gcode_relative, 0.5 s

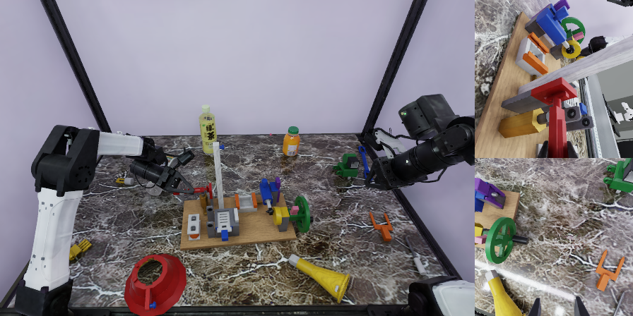R 237 -330 222, 42 21 -88, 27 -96 -10, 26. L 335 143 88, -33 -91 -26, -55 -5 84, 14. Camera -171 -6 653, 76 1 -65, 0 -100 -1

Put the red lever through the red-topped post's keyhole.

T1 G91 G1 X0.0 Y0.0 Z0.0 A0.0 B0.0 C0.0 S26.4
T2 G91 G1 X-0.7 Y0.1 Z-0.4 A-0.2 B-0.2 C-0.2 S0.0
